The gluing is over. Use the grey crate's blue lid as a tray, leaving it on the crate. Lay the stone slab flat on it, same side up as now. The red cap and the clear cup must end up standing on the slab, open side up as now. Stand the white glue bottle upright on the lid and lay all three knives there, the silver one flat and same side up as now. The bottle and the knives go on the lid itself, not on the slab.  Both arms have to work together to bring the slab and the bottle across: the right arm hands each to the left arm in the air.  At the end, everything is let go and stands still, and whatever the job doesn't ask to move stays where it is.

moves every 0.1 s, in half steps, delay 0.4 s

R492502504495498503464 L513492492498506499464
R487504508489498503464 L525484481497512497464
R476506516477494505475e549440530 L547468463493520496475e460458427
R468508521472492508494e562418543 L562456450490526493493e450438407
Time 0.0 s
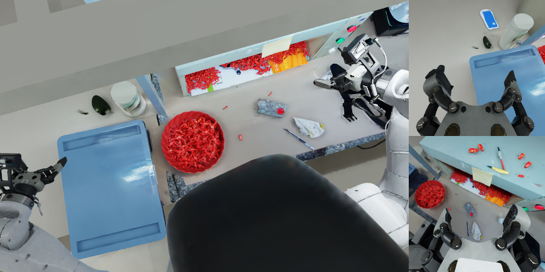C580 R585670337438554557567500574121e628680235 L377699270496557582600499506120e432687175

R462520528461492504500 L581446444485528487500
R453524529454492506500 L591438445483524480500
R452522533452498506500 L596424455486516472500e459422430
R456524532453506504500e526368584 L599420464486510466500e463418438
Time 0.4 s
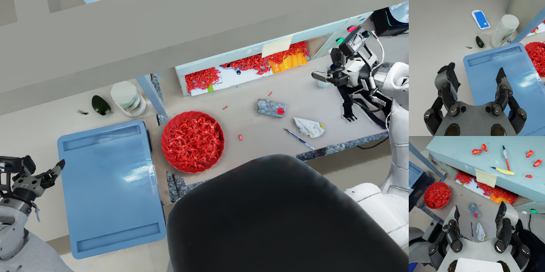C580 R581671339434557549565511575086e632673240 L383693265507558581600494495086e428683168

R467528525458512499500e519370567 L603422474482504459500
R478538518460516494500 L606422483479498454500
R482540509464522495500 L604420497478492451500e471446485
R489538507467528492500 L601424507476490449500e469440486
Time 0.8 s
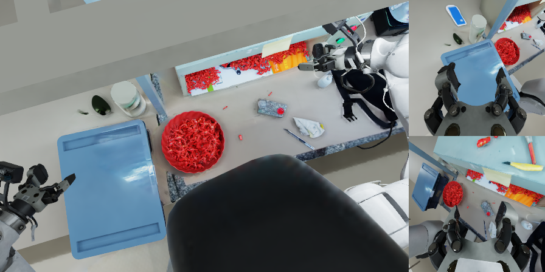C580 R571675345428563528561540568086e640655254 L402678256530561574595475483085e420670154

R492540499471532493500 L596438514472488449500
R497544497473536493500 L595444519472488449500
R495544488473540498500 L596450528472488449500
R498544485476542497500 L595456532471486451500
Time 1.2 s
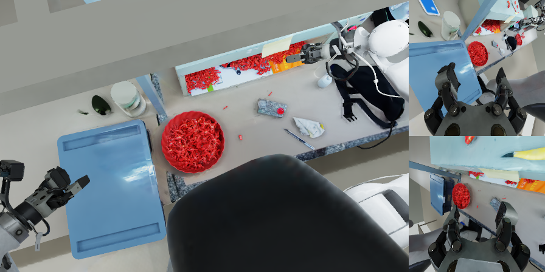C580 R566681349431570520569556545086e642634264 L422660255549556567580440493085e414659150

R500542481479544500500 L597468537468486454500
R502538482481546500500 L599474540466488454500
R504538480484548503500 L596490541466488460500
R505536478484548505500e500578460 L592500542467490464500e458440546
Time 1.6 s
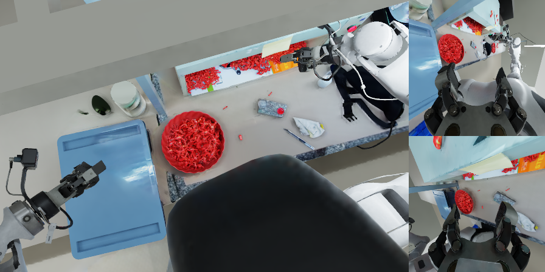C580 R566690349440576524580559512086e641632266 L440647260562548562550415516085e409653152

R508540475483548507500 L588512540465492470500e456422553
R508540475486548506500 L580528540463490478500
R510542476485548508500 L578534539465490485500
R508542473484548510500e512490476 L583532537469494486500e502562601
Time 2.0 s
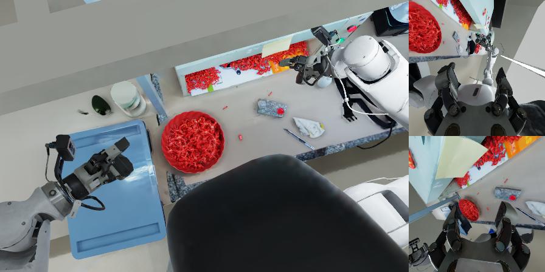C580 R569699346451581533579557476086e642644260 L458641270570540559517410540085e403649161

R522550471482548503500 L577534535469496490500e504540600
R521552467482546505500 L569548534466494495500
R516552469481546509500 L569558534466494502500
R516554469481546509500e492534472 L569566532465494506500
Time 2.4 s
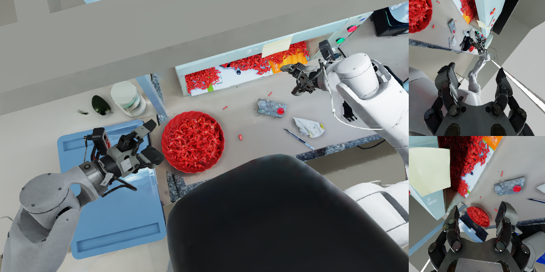C580 R572707342460582540561557445086e641655252 L473647280571544555499423563085e399648175

R513554473480546510500e495518482 L571578533461492511500e522492616
R518556470478546510500 L571590533457492516500e530482625
R518562470472544508500 L568606532454492527500
R513564473470542509500e501490517 L568612532454492532500
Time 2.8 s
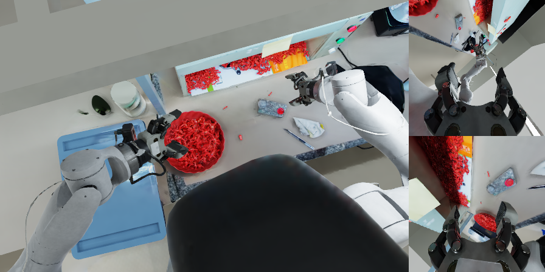C580 R577718336471586541535550421086e641659247 L486657288569555547493440580085e402655196

R509564480468536507500e504478541 L567614526455494536500
R514566481464530501500 L562618524454492540500
R507554490465524499500 L552606521460494540500
R501542498469516499500 L543594518465494537500e604462589
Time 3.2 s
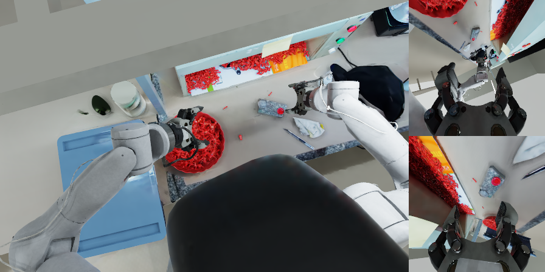C580 R580729330477591534503536407086e639662245 L500676296557576531493467594085e410654220

R496528505479510500500 L529568513475496526500e579458563
R494520505485508500500 L515548511485498520500
R497508503494504500500e493502517 L506524508493498510500
R497502503e501494511 L504508501
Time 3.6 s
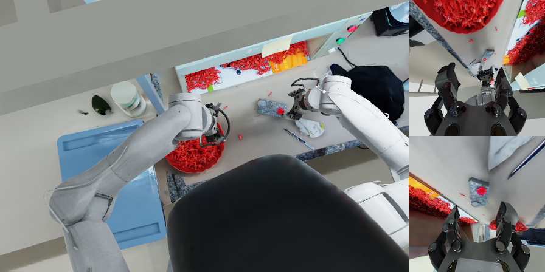C580 R582742325481597515483511402086e638662253 L513699302533594507492496600085e429652242

hold
hold
hold
hold
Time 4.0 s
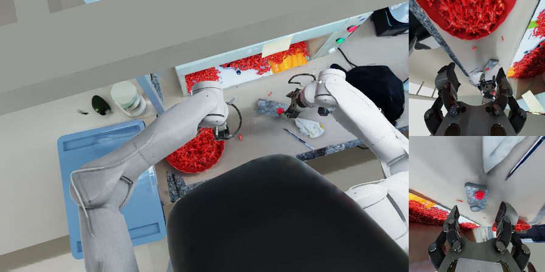C580 R582745325482598507479503402086e635665257 L517708304523597498491505599085e440648250

R496516501
R494534500
R488554498
R485564500
R485548500
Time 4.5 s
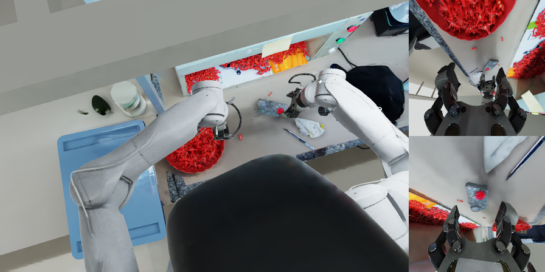C580 R582746325482598507479503402086e634665257 L516708304522597498490505599085e440648250

R490528499e491508510
R493514502e499496510
R500510500
R499506502
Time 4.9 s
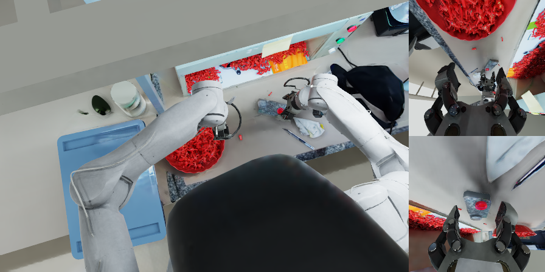C580 R581756325482598507479503402086e631670257 L516708304522597498490505599085e440648250

R499508502
R500506500500500500460
R499502497500500500460
R498500499500500500460
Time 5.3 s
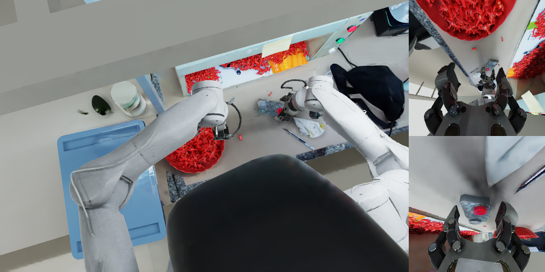C580 R579759325482598507479503402086e630671259 L516708304522597498490505599085e440648250

R500500500500500500460
R500500500500500500460
R499500497500500500460
R500500500
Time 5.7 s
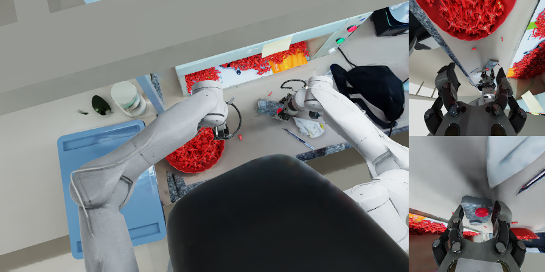C580 R579759326482598507478503402066e629671259 L516708304522597498490505599085e440648250

R500500500
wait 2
R500490500
R500482500
R497460503500496500490
R496446507500494500490
R483432520502486501490
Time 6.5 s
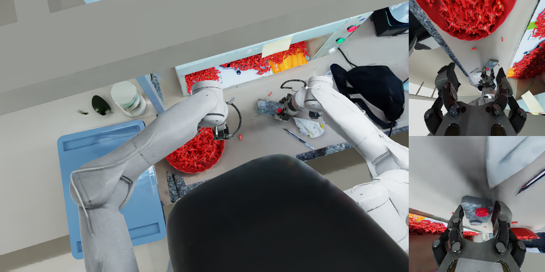C580 R579759325482598507478503402066e630671259 L516708304522597498490505599085e440648250

R470424528504478501490
R443418534504472501490e484482550
R426420535504468501490e472486562
R414428527504470501490
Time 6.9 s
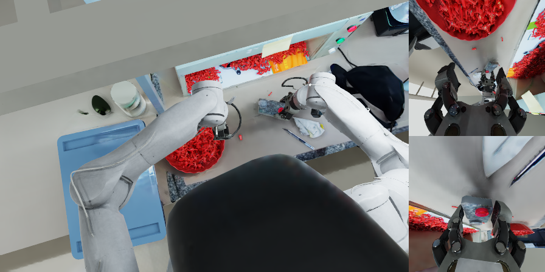C580 R579752325482598504482501402066e631668260 L516708304522597498490505599085e440648250

R409436515503474503490
R406450487501478504490
R410456472503484503490e480484538
R418468447502490501460e493476527
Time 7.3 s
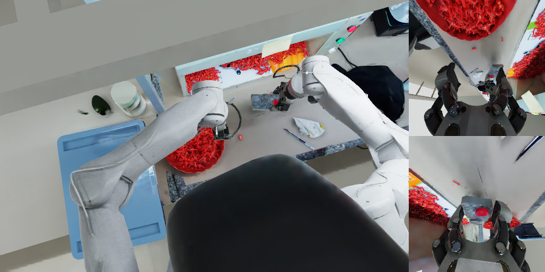C580 R568738330482598501502501400066e628666269 L516708304522597498490505599085e440648250

R430474430502494501461
R443482421500498500476
R500500500500500500490
R500500500
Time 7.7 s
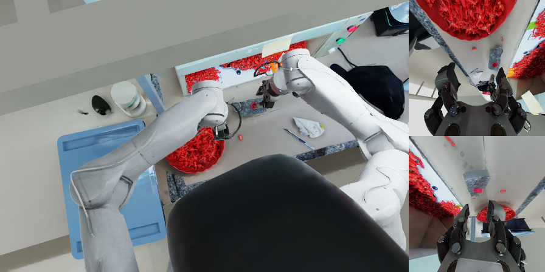C580 R551729327481598500514502401033e622666276 L516708304522597498490505599085e440648250

R502496501501506498500
R486494485
hold
hold
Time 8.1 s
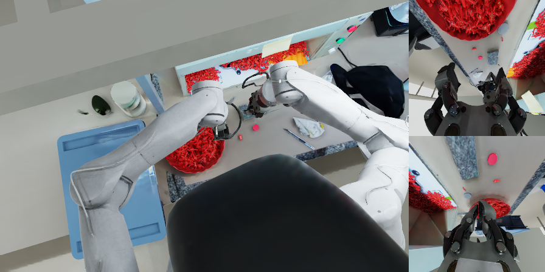C580 R544727319481598500516503401000e621666277 L516708304522597498490505599085e440648250

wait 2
R511514506496496499540
R517526512495492496540
R529542520495486488540
R538550525499478483540e485486527
R543550528510472474540e485480529
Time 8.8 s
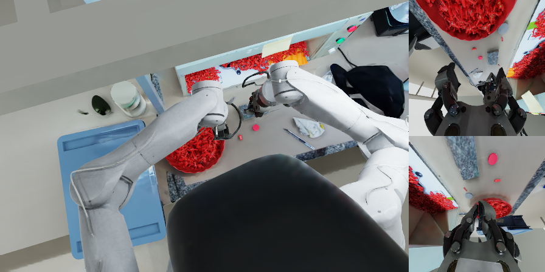C580 R543727318481598499516502401004e621665277 L516708304522597498490505599085e440648250

R547542530520468464531
R540532521526468464515
R531528514527470469500
R525522506522476478500e501486511
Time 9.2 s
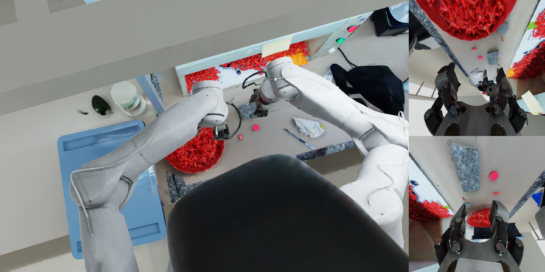C580 R550735322491600497528499404063e619665279 L516708304522597498490505599085e440648250

R522520503516482482500e505478512
R526512510511490491500
R522510511506498502500
R518510508496506513500
